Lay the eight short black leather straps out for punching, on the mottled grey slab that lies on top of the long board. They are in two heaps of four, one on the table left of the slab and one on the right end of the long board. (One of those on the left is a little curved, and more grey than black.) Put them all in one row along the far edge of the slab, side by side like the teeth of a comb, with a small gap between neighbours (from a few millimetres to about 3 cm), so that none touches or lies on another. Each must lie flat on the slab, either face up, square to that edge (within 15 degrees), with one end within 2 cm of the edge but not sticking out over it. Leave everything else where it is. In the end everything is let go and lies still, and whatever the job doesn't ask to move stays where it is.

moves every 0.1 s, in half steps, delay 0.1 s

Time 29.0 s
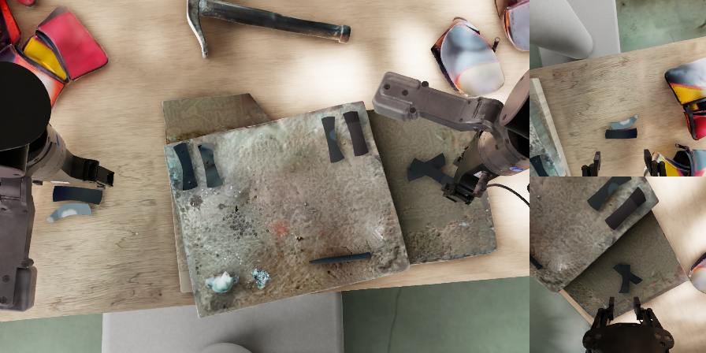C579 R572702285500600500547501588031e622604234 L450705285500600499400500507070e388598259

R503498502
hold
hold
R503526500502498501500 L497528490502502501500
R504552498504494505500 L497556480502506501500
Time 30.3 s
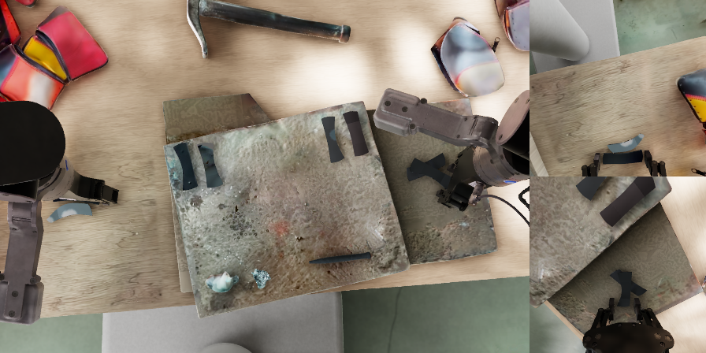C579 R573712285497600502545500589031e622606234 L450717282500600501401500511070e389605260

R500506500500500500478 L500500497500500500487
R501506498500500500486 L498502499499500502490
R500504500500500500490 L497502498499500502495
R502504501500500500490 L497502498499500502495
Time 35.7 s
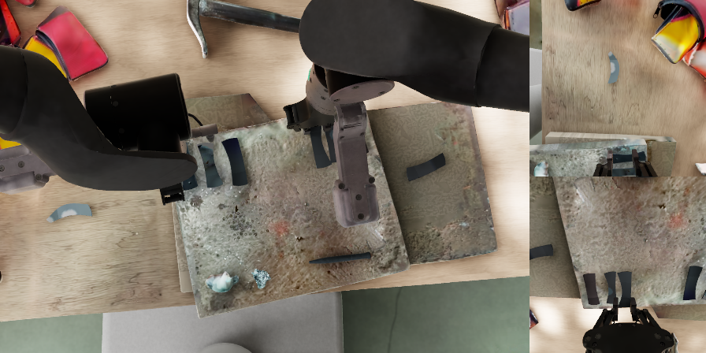C579 R526705303500600500402500479018e589600273 L478703286500600501479499598031e418586277

R492512501 L429500478
R498512499 L431502476e431504469
R497510498 L431502476e427510464
R497506498 L433506470
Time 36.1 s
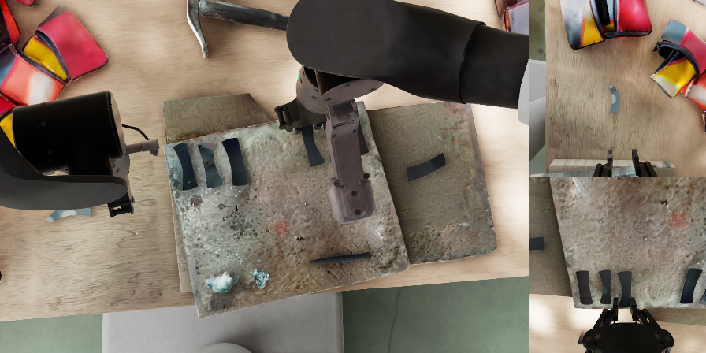C579 R525707303500600500403500477019e587601274 L464703282500600501480499598031e406586271

R497504498 L445504477
R498502499500500500514 L450504480e447510463
L447506481e442518457
R497492500 L470506480
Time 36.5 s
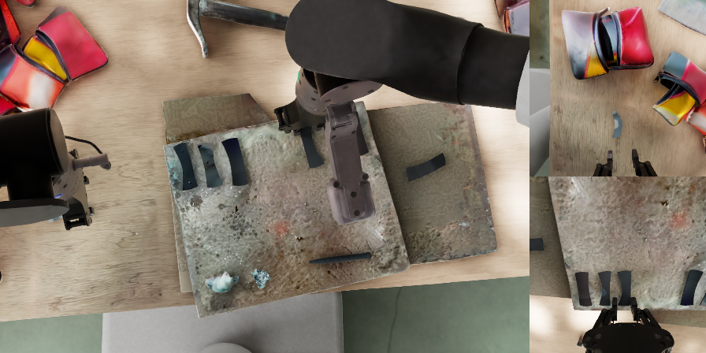C579 R525708303500600500403500477025e587601274 L453704279499600502480498598031e396587265

R497480500500500500493 L492502487
R508482496500516500491 L500500493
R519488494500532500494 L499502494e489518492
R530492493500536500506 L499502494e486522492
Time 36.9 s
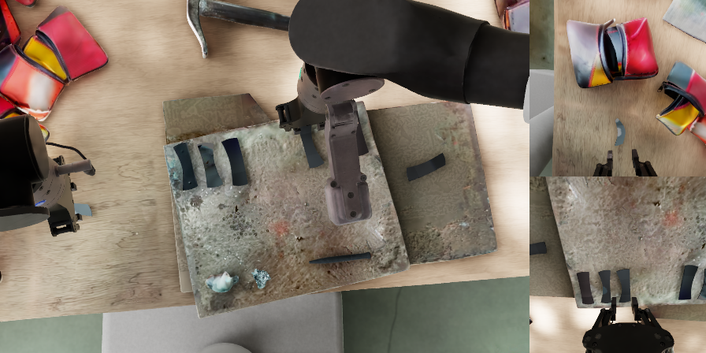C579 R526705303500600500401500485024e589600273 L450705278500600501479499598031e392589261

R534490491500536500507 L506502492
R540490490500538500505
R543490489500538500500
R547492487499538502500
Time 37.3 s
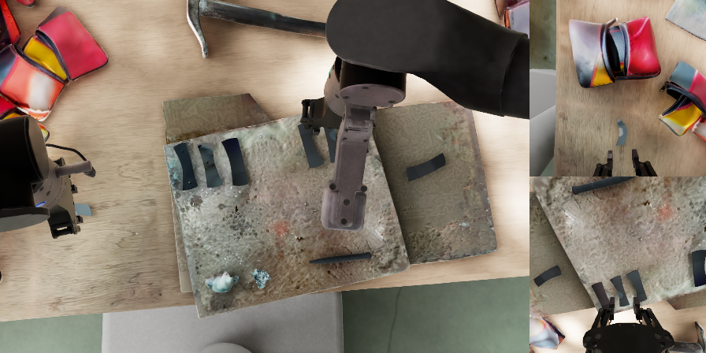C579 R535703301501600500401501517029e597599268 L451705277500600500479500598031e391591261

R551492485499538502500
R554494485500538500500 Le492514494
R554494485500536500500 Le492512494
R555494483500536500500e537486463
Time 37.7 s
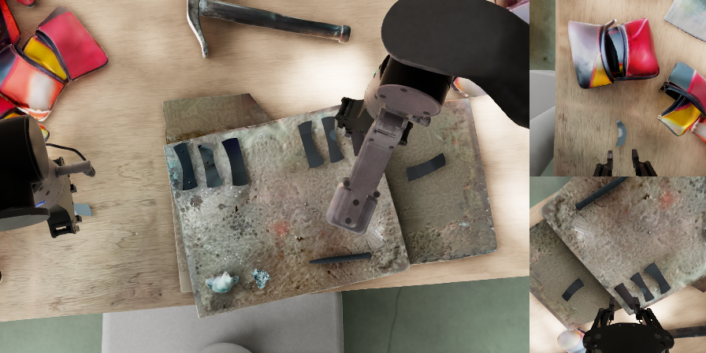C579 R544702299500600500408500540029e604598262 L451705277500600500479500598031e390592260

R554494485500538500500e534486461
R551494488500538500500
R550496487500538500500
R548498486500538500500
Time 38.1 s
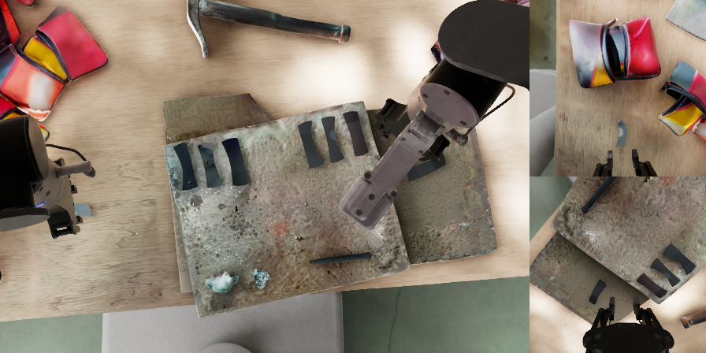C579 R557701296501600500425500566029e612597253 L451705277500600500479500598031e390592260

R541498485499534502500
R527498490499522502500
R520500493500520500500
R519500494500522500500
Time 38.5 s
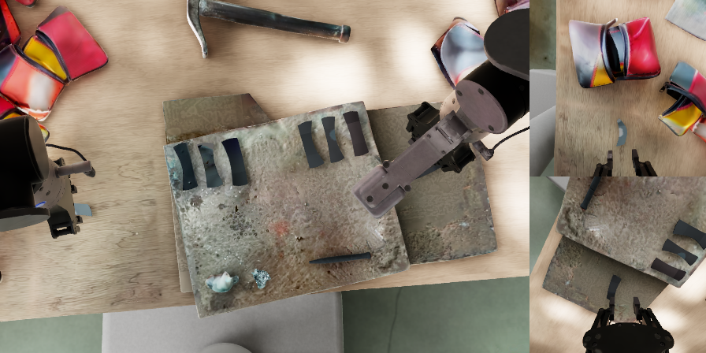C579 R563701294500600500438500579029e616597248 L451705277500600500479500598031e390592260

R516500495500518500500
R514500495502514501500
R511500496500516503500
R512502494499520502500e504494491
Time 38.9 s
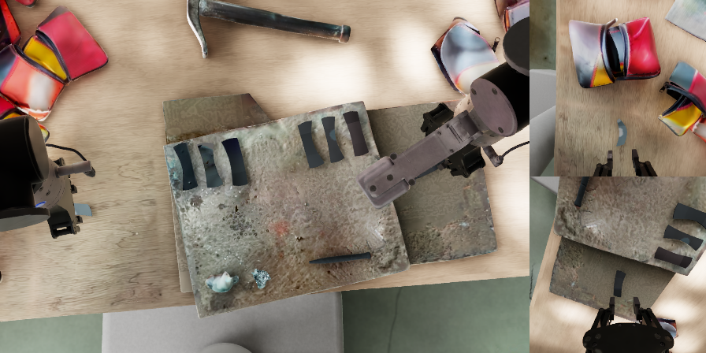C579 R566701293501600500449500586029e617598245 L451705277500600500479500598031e390592260

R512500497500520500500e503494492
R513500500501518498500
R506500499502510501500
hold
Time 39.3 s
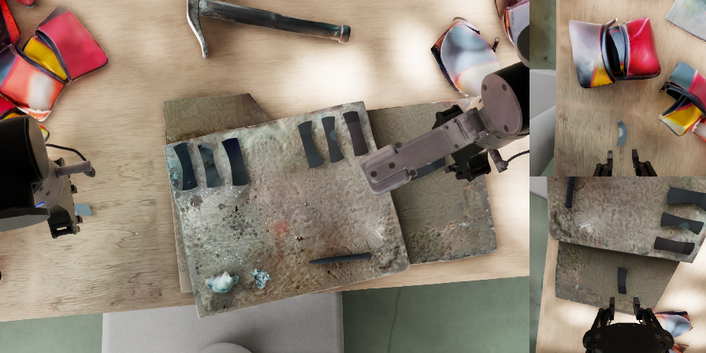C579 R569701293501600500461500592029e618597243 L451705277500600500479500598031e390592260

hold
R497500498
hold
hold
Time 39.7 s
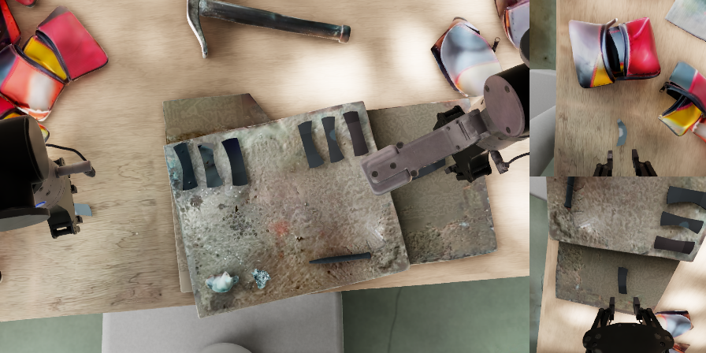C579 R569701292500600501461500592029e618597243 L451705277500600500479500598031e390592260

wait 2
R491526496 L489528502500504500500
R482552491 L480556503500506500500
R484554485497502498500 L478558496
R494538488 L488540493e496534499
